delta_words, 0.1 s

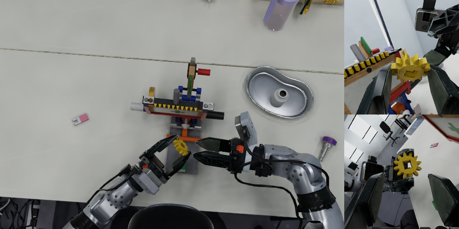R 57 762 156, -98 8 18, 17 77 62, 53. L 19 771 164, 76 -33 55, 65 37 -67, 40. Camera 925, 0 96 29, 100 0 0

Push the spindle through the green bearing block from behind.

R right 8 down 2 near 1 tipright 1 open 1 L right 0 close 40
